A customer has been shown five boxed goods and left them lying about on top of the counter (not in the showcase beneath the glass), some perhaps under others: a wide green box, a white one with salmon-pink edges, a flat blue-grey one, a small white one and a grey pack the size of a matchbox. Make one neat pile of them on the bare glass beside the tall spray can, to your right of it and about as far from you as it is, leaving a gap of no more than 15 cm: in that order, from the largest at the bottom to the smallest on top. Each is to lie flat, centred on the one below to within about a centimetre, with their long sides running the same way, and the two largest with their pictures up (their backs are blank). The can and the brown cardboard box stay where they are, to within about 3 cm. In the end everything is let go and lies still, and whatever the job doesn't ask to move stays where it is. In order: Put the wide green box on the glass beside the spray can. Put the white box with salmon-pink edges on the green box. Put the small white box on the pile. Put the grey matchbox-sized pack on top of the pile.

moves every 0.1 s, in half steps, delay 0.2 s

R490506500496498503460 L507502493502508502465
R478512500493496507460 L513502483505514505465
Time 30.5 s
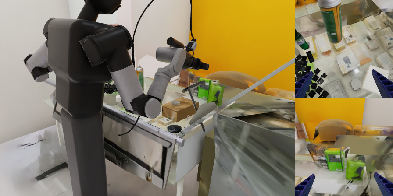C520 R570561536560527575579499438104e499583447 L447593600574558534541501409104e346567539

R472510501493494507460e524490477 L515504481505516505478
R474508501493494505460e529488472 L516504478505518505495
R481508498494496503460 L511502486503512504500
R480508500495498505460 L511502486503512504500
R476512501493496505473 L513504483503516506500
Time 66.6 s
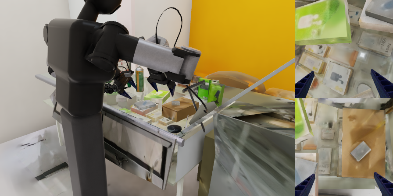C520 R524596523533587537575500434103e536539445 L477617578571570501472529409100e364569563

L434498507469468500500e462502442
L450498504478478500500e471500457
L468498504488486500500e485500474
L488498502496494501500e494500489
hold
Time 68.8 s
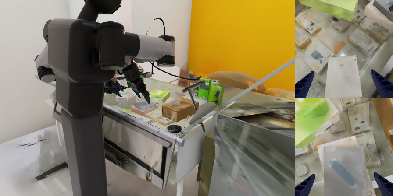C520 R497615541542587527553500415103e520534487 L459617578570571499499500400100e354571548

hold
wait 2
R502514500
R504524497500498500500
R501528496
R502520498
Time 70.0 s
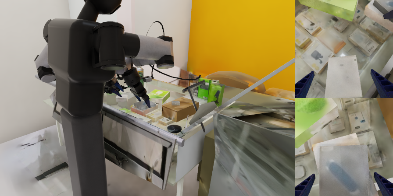C520 R497621541542587527554500416090e519535488 L459617578570571499499500400100e354571548

R500500500500500500460
R500500500500500500460
R500500500500500500460
R500490500
R500482500
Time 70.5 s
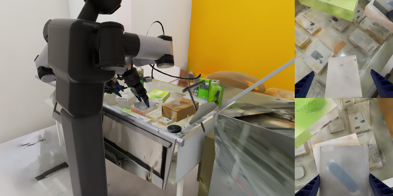C520 R497621541542587527554500416081e519534489 L459617578570571499499500400100e354571548

R500486502
R502494500
hold
hold
hold
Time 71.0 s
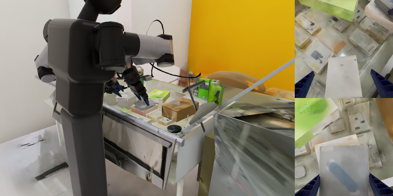C520 R497618541542587527554500416081e520533488 L459617578570571499499500400100e354571548

hold
R504500499500484500490
R504502499500470500490
R504506497500466500490
R502508498500464500490
R502510498500480500490
R500510498
R498510498
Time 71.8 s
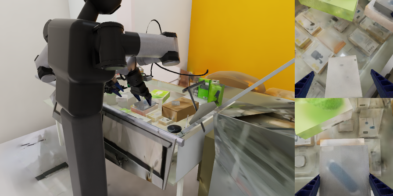C520 R498619541534587537574500432081e524531484 L459617578570571499499500400100e354571548

R498508498
R498506500500500500524
R498504500500500500524
R498504498500500500520
hold
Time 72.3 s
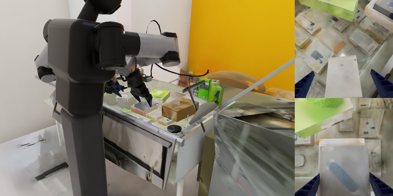C520 R498620541534587537574500432091e524531483 L459617578570571499499500400100e354571548

hold
hold
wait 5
R498516502
R496532503500498500500
R498530500
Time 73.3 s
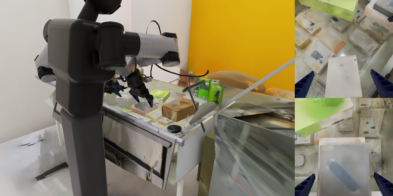C520 R498622541534586537574500433103e524532483 L459617578570571499499500400100e354571548

R502520500
R500510502500500500460
R500504500500500500460
R500500500500500500460
R500500500500500500460
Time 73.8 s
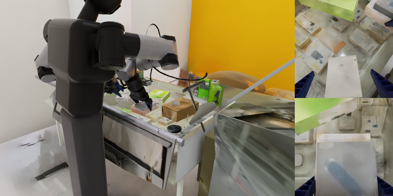C520 R497626541534587537574500433087e523535484 L459617578570571499499500400100e354571548

R500500500500500500460
R500500500500500500460
R500476500
R500452500
R503436506
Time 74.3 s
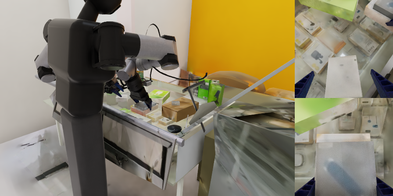C520 R497626541534587537574500433084e523534484 L459617578570571499499500400100e354571548

R501436506
R501460506
R501484506
R502496500
R504498499
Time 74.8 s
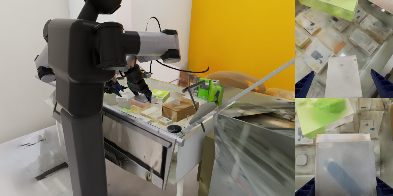C520 R497615541534587537574500433084e525528483 L459617578570571499499500400100e354571548

R502498502
hold
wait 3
R512494528500494502490
R523488555500488502490
R535482566502488500490
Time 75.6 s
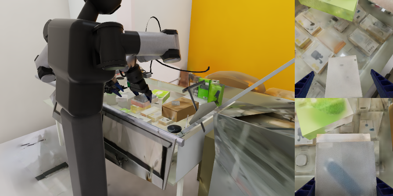C520 R497614542533587537575500434084e525527483 L459617578570571499499500400100e354571548

R533486565500488500490
R534486567500488500490
R530488568502488500490
R528492568502488500490
R530498568500488500490
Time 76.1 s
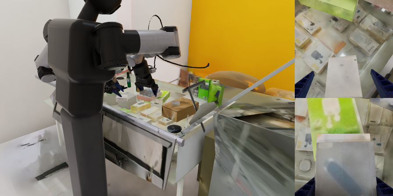C520 R505611560527587541584500446084e524524485 L459617578570571499499500400100e354571548

R532498567500488500490
R531502565502488500490
R532506567502488500490
R529508566500488502490
R527520552500492502490
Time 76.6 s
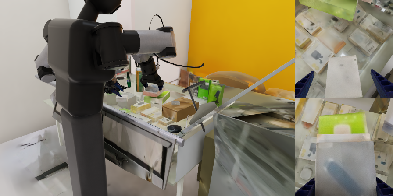C520 R512611577521587545591499458084e519526490 L459617578570571499499500400100e354571548

R522530540502496500490
R510530518
R503522504
R502514498
R498510498
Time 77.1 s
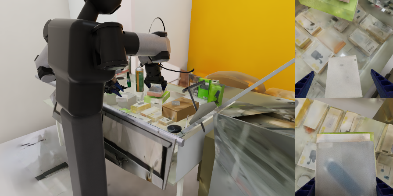C520 R517616586519586546593500462084e513530495 L459617578570571499499500400100e354571548

R498506498500500500520
R498506498500500500520
R498504498500498500517
R498504498
R500504498
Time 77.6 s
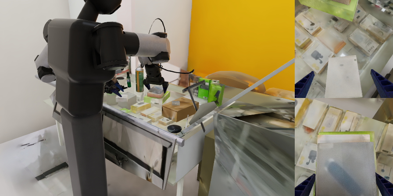C520 R516617586519586547593500462103e513531495 L459617578570571499499500400100e354571548

hold
hold
R500470500
R500440500
R501422504
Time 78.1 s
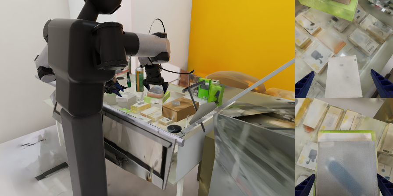C520 R516616585519587546593500463103e514530495 L459617578570571499499500400100e354571548

R498424502
R498454502
R499482504
hold
hold
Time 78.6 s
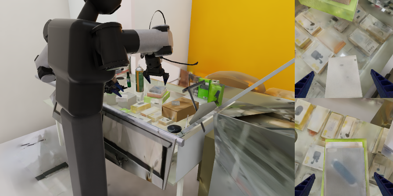C520 R516602585519586547593500463103e516523494 L459617578570571499499500400100e354571548

hold
L500512500500500500490
L500524500500500498490
L500526498500500500493
L498528498
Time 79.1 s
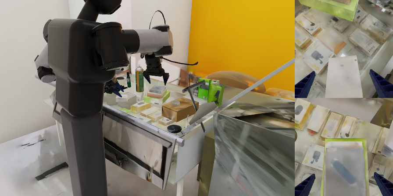C520 R517602585519586547593500463103e516523494 L460618578571570500499500400093e354571548

L500528498
L500524498
L498518498
L498516500
L498510500500500500460
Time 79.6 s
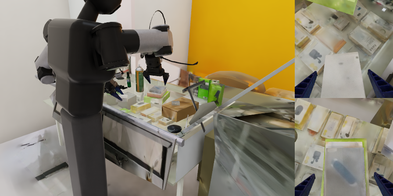C520 R516602585519586547593500463103e516523494 L460625578571571500499501400090e355572546

L498506498500500500460
L498504498500500500460
L498502498498500500460
L498502498498500500460
L498504500500500500460
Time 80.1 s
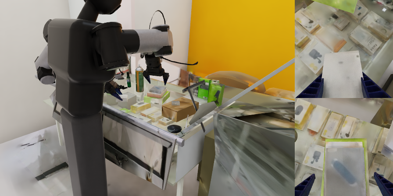C520 R516602585519586547593500463103e516523494 L460626578571570500499501400057e355572545

L498504500500500500460
L498458500
L498412498
L505428503
L504474501
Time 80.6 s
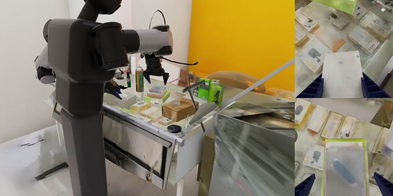C520 R516602585519586547593500463103e516523494 L459618578570571499500499400057e354571546

hold
hold
L502496500
L502496500
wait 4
R511498473498516502477
R522496445496532503477
R530494433496534501487
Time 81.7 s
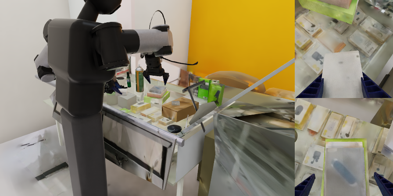C520 R517602584520587545591501458094e517522492 L459615578571570499499500400057e353570548

R526496434496532503500
R528496435496534503500
R528498435496534501500
R526498434496534501500
R528498433496534501500
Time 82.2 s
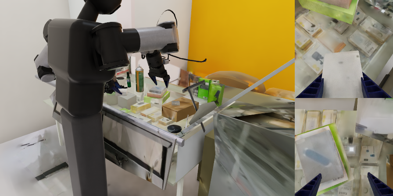C520 R524601567531589534572501431081e523519486 L459615578571570499499500400057e353570548

R528502433498534500500
R528506433500536500500
R527508431498534498500
R527508431498534498500
R527510431499536496500
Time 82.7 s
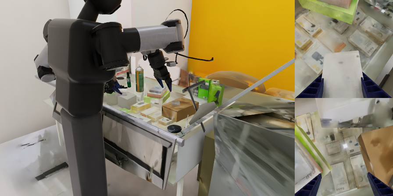C520 R530601552539589522548501412081e527517480 L459615578571570499499500400057e353570548

R527514431501536496500
R522514437501530496500
R522512445499526496500
R516510456500520498500
R511506475500512498500
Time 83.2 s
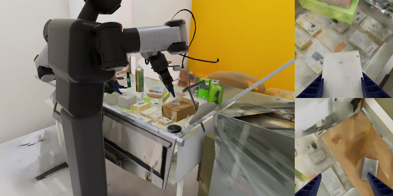C520 R537603534547588508517500401081e531517474 L459615578571570499499500400057e353570548

R508506478500510498500
R508506478500512498500
R509506476500510500500
R508504480500510500500
R507506482500508500500
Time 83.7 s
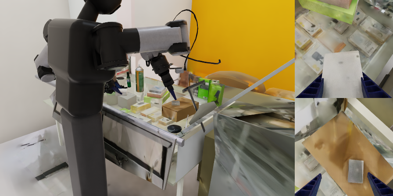C520 R539604529549587503507500400081e532518472 L459615578571570499499500400057e353570548

R505506483500508498500
R508504480500508498500
R507504482500508500500
R506504489
R501504494
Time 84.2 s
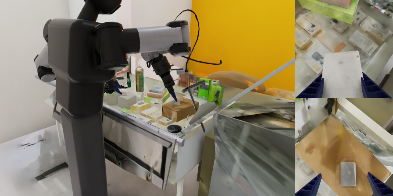C520 R541605526550587500500501400081e533518471 L459615578571570499499500400057e353570548

R501502496
R501502496
R501502496
R501502496
hold
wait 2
